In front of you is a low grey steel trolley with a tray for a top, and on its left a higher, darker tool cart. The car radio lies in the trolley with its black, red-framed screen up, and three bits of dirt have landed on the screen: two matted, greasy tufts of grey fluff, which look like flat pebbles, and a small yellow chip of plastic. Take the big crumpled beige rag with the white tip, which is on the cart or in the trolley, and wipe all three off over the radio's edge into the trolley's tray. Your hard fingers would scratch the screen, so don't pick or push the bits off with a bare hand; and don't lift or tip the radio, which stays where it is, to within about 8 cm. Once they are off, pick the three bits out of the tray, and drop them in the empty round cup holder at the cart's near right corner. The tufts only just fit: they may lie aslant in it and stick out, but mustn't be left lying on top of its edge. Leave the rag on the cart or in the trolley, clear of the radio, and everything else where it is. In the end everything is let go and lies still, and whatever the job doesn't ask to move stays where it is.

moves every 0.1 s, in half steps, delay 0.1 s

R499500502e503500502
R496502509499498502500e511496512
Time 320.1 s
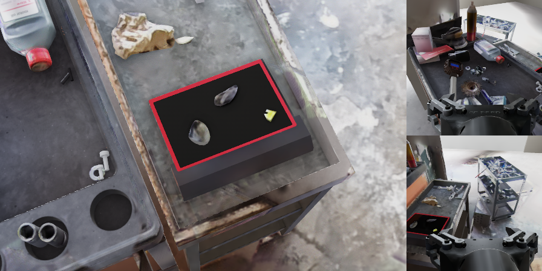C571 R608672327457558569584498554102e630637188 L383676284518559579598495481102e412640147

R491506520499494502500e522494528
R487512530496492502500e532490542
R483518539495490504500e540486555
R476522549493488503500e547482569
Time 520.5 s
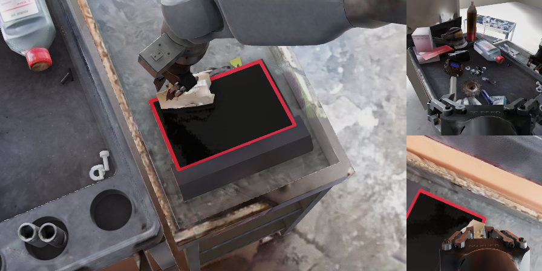C571 R477748353476597498429484568022e562623329 L383676284518559579598495481102e412640147

R494516523
R493512524
R493510527
R493510531
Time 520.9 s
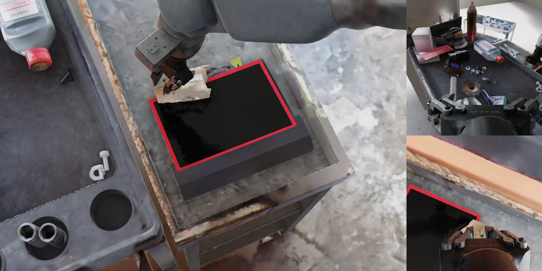C571 R475750358476597498429484568022e558625329 L383676284518559579598495481102e412640147

R497506522
R495506521
R493506524
R489508529
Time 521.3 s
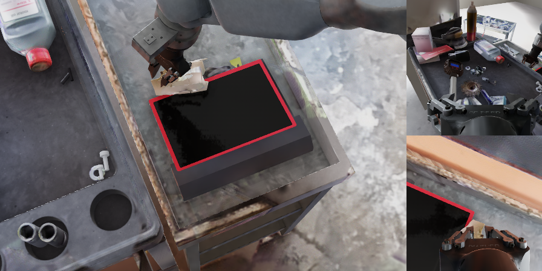C571 R474751362476597497429484568022e555628328 L383676284518559579598495481102e412640147

R492506529
R491506528
R489506529
R489506529
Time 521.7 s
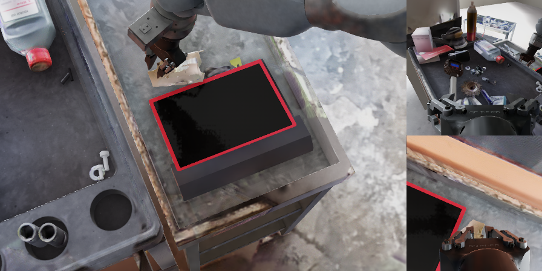C571 R472752367476597498429484568022e551630328 L383676284518559579598495481102e412640147

R491506528
R494492520
R495480514
R496470512
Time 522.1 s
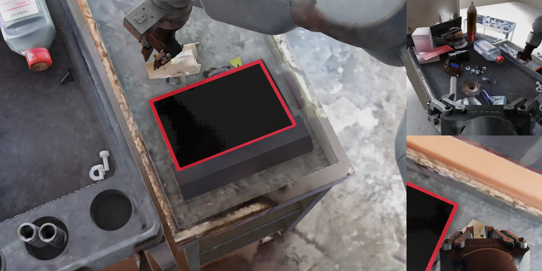C571 R471751371476597498429484568022e548632327 L383676284518559579598495481102e412640147

R496470512499502502500
R496470509
R499476509500504500500
R498478513495516507500
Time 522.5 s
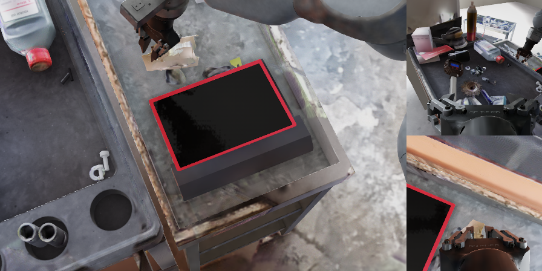C571 R470746373476597498430484569022e549629328 L383676284518559579598495481102e412640147

R498482510491526513500
R501486516490532515500
R498488513488532514500
R495488511488530514500
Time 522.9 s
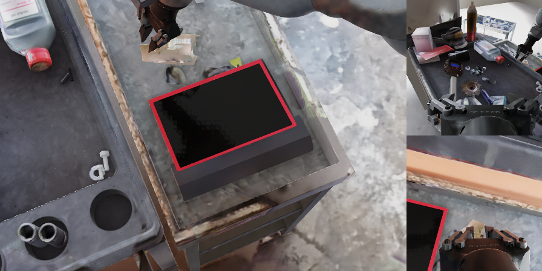C571 R469742376466594497448484584022e555630328 L383676284518559579598495481102e412640147

R497488515491530513500
R500494510495516507500
hold
R498502496
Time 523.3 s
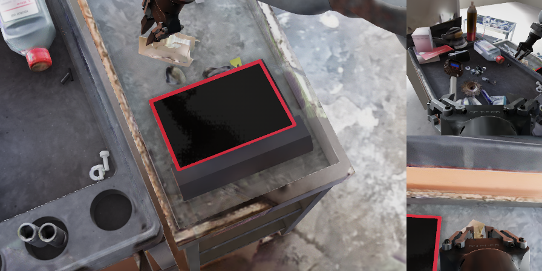C571 R469740378461592498460485590022e559631328 L383676284518559579598495481102e412640147

hold
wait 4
R499504512503508502490
R497508522505516503490
R496512524505518503490
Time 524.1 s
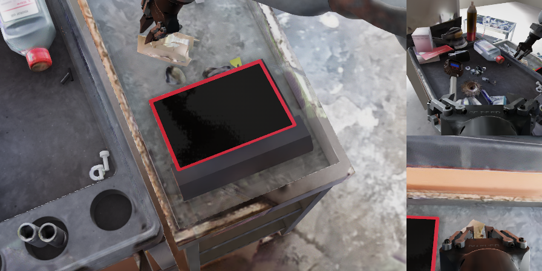C571 R468741381460591502465482592022e559632328 L383676284518559579598495481102e412640147

R496508512503510502490
R496508512503510502490
R497508522505516503490
R497512525505518503490e497500501
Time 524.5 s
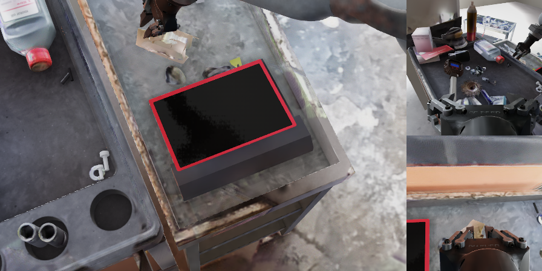C571 R467743385459590510474478594022e559633328 L383676284518559579598495481102e412640147

R496510519505516503490e494496501
R500512522506516502490
R497512522505516503490
R495514521505516503490
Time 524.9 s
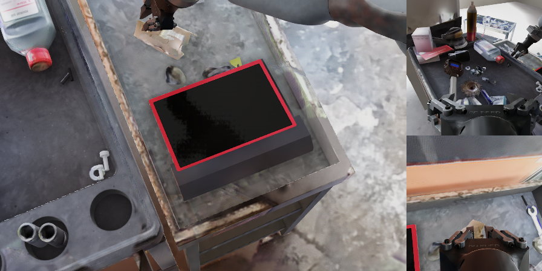C571 R466745389458589518486474595022e559634328 L383676284518559579598495481102e412640147

R498512520503516502490
R496510517503510502490e484502499
R494512515502506501490e478500500
R499514516
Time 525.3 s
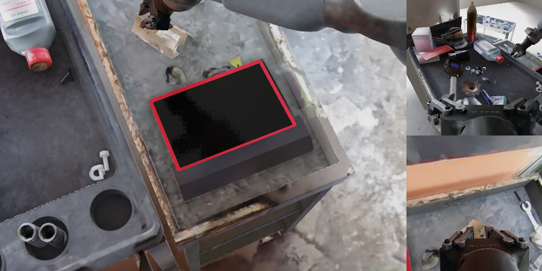C571 R465747393458588523493472596022e558636328 L383676284518559579598495481102e412640147

R500510514503504499490
R500512510
R498512506
R495512507
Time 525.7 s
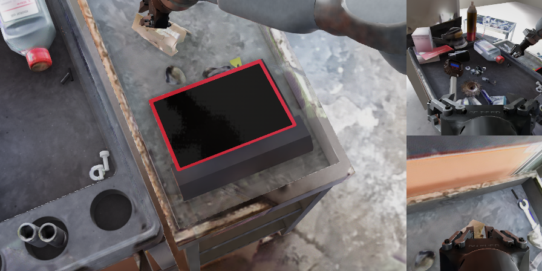C571 R464749395458587525495471595022e555638327 L383676284518559579598495481102e412640147

R498512506
R500510507
R501510506e481498499
R501506506e484494499
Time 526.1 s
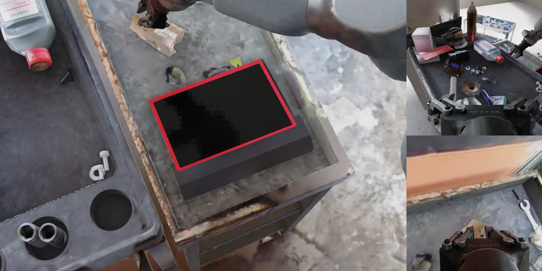C571 R464751396458587524495471596022e553639327 L383676284518559579598495481102e412640147

R502506508
R499504509
R499510504
R499510504
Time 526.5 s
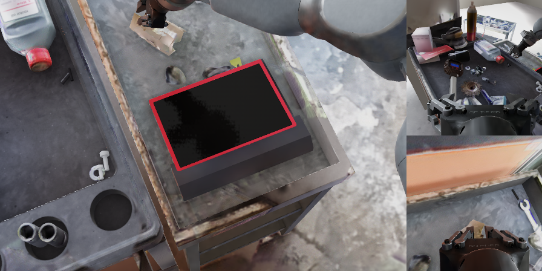C571 R463752397458587525495471595022e550640326 L383676284518559579598495481102e412640147

R499510504
R498510506
R499510504
R501508506
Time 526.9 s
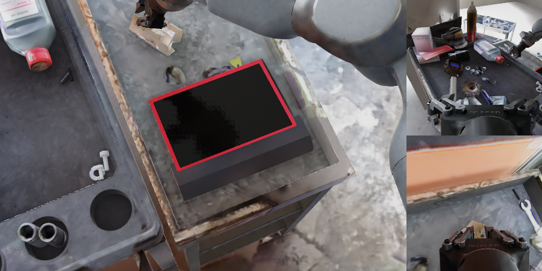C571 R462754397458587525495471595021e548641326 L383676284518559579598495481102e412640147

R502504504500500500535
R503502502500500500535
R503502499500500500527
R503502499498500499509
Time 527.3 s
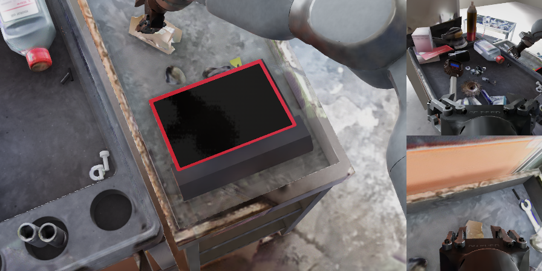C571 R462754398458587525495471595050e547642325 L383676284518559579598495481102e412640147

R503502499
hold
hold
hold
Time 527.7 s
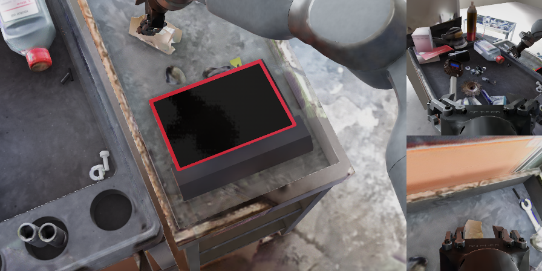C571 R463754398458588524495471596055e548641326 L383676284518559579598495481102e412640147

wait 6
R504488498
R506478495
R506468495
R505468493
R503468492
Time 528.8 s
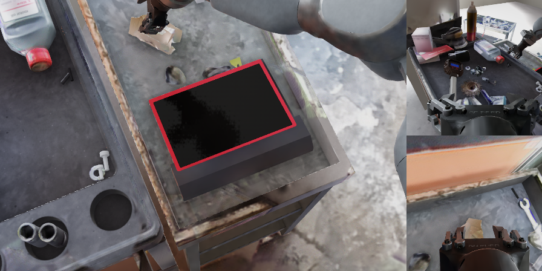C571 R464750397459588524495471596055e551638327 L383676284518559579598495481102e412640147

R506468492
R503470492
R511476491499506502500
R518484491497514501500
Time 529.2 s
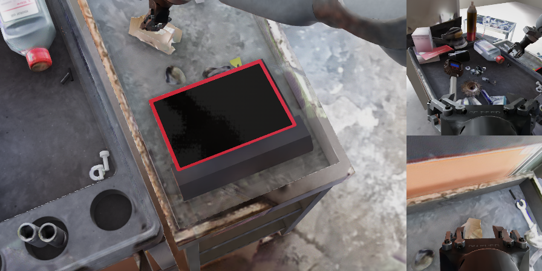C571 R466745395459588525497472596055e555633328 L383676284518559579598495481102e412640147

R525486488496516499500e524474504
R521484488496514499500e519472504
R527490489496514499496
R528498491496514499500
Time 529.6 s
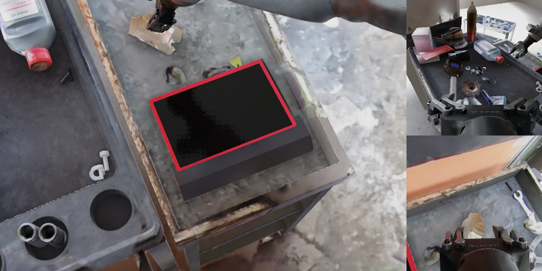C571 R471743394463589526508475596054e560629329 L383676284518559579598495481102e412640147

R527500489496516499500
R522498489494516501500e512478501
R522498489494514501500e509474501
R531498494497514498500
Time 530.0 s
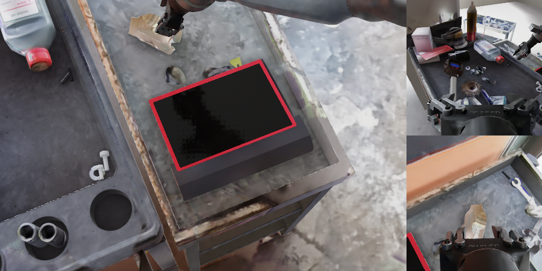C571 R476743392466590527519479596052e564627329 L383676284518559579598495481102e412640147

R531500490494516498500
R527498489496516499500
R523496492496514499494e504472501
R522498489494514501494e497466501
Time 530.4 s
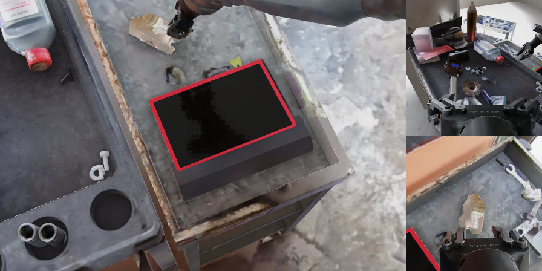C571 R482744389469592526531483594050e567625329 L383676284518559579598495481102e412640147

R529498496497514498500
R530500492497514498500
R528500491496516499500
R526498491496516499500e500474500
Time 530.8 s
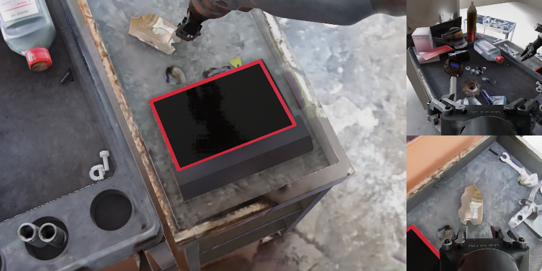C571 R488744388474593527541485590046e568621329 L383676284518559579598495481102e412640147

R526498491496516499500e493466500
R529498493497514498500
R528500491496514499494
R530500489494516498495
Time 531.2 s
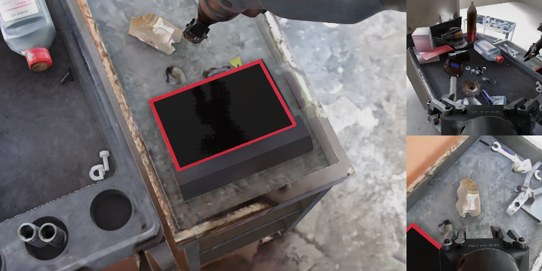C571 R493745386477594527550488586045e569617329 L383676284518559579598495481102e412640147

R526498491494516498500e498476499
R523496492496514499500e491470499
R529498496497514498500
R530502492496516499500
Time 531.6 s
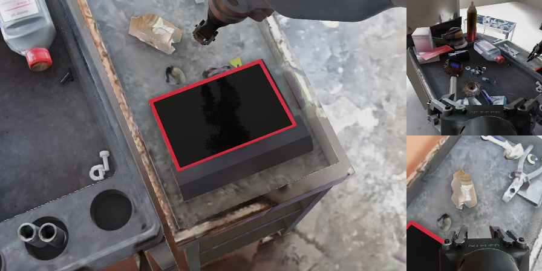C571 R499745384481595525560491579042e570614328 L383676284518559579598495481102e412640147

R531502490496516499500
R527502489496516499500e498482499
R522504489496518499494e491480499
R525506493495516497494
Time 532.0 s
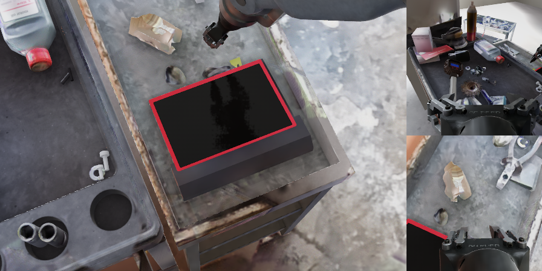C571 R505746383485596524570494571040e572613328 L383676284518559579598495481102e412640147

R524510490494516498500
R522510493496516499500
R513506495497510501500
R506506492497508501500e487492501
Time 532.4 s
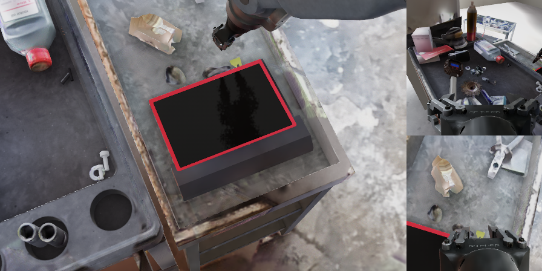C571 R509748381488597521577495564036e572612328 L383676284518559579598495481102e412640147

R507510493496510499500e484492501
R511512495497510498500
R511510498498512499500
R509510497498510499500
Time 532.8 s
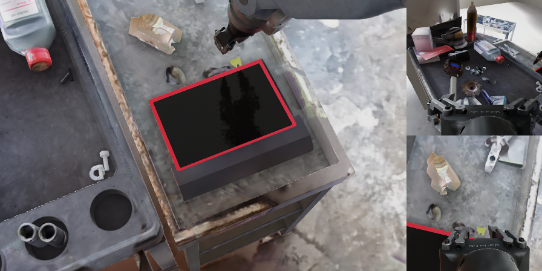C571 R511750380490597520581497559036e570612328 L383676284518559579598495481102e412640147

R507508497498508499500
R505508496497508501500
R503504499
R504504501500504500500e490496500
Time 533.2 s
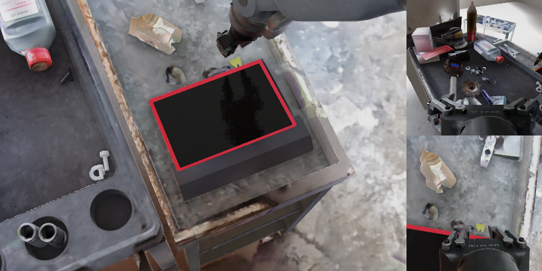C571 R512752378491598518584497554036e570613328 L383676284518559579598495481102e412640147

R504504501498506499500e490496500
R506506499498506499500
R504506501498506499500
R504506498497508501500
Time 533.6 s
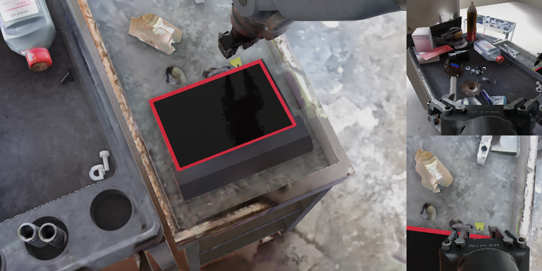C571 R513753378493598517586498550036e569614328 L383676284518559579598495481102e412640147

R503506499500508500500
R506506499500506500500
R505508496497506501500
R503508495497506501500
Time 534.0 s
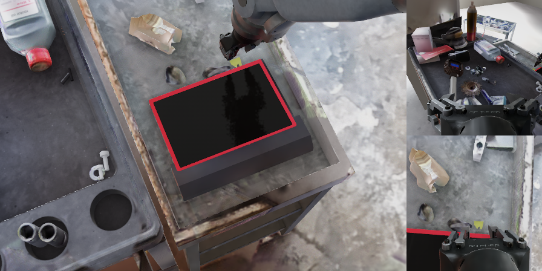C571 R514754378493598517588498547036e570615328 L383676284518559579598495481102e412640147

R503504499500506500500
hold
hold
hold
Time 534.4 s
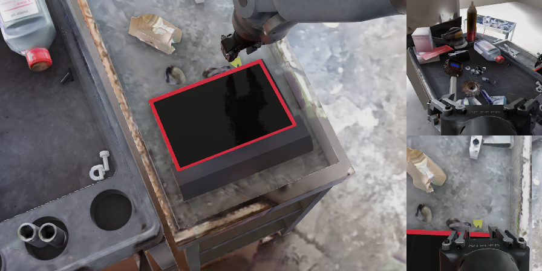C571 R515755377494598516590498544036e570616328 L383676284518559579598495481102e412640147

hold
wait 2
R489500495496502499514
R477502491492504497514
R469500493493506495510
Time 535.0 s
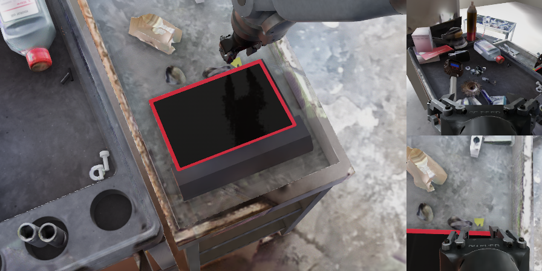C571 R514755376495599514590499543043e569616328 L383676284518559579598495481102e412640147

R470500494493506495500
R471500492492504497518e489526502
R473502493494504498518e494530501
R473502493494506498513
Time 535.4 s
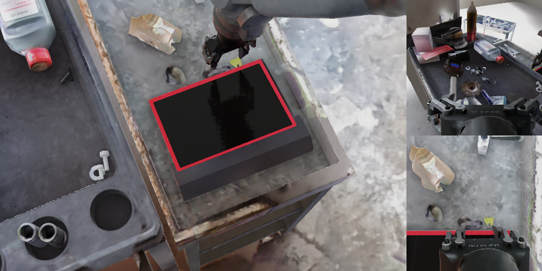C571 R507756374498600508592498539064e564619329 L383676284518559579598495481102e412640147

R477502494494506498500
R478500497496504499500
R490500500e504522501
R494506501e513526499
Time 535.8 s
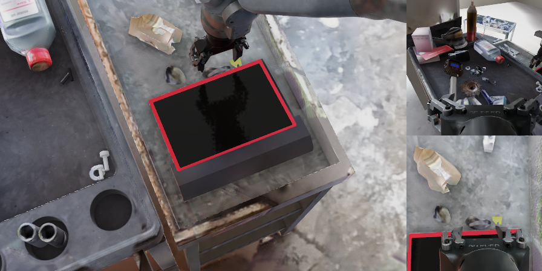C571 R504756372499600505593499536066e562622329 L383676284518559579598495481102e412640147

R498514499
R500516500
R501510503
R501508503
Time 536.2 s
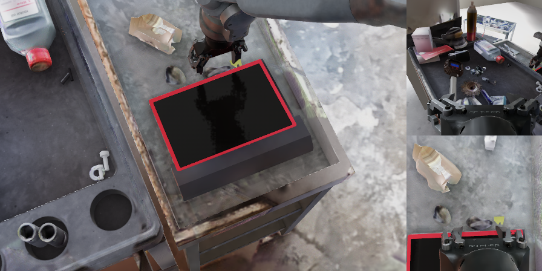C571 R504758372499600505593499536066e563626329 L383676284518559579598495481102e412640147

R500510500
R500512500
R500512500
R502508501
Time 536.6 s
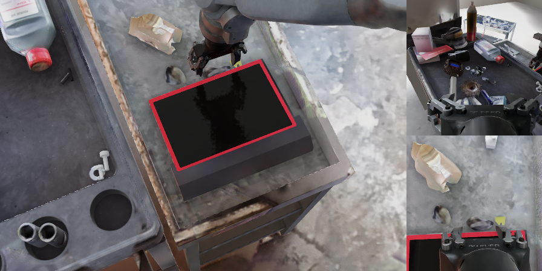C571 R504760372499600505593499536066e563628329 L383676284518559579598495481102e412640147

R502508501e503514499
R501510503e501516498
R502512501
R502508504
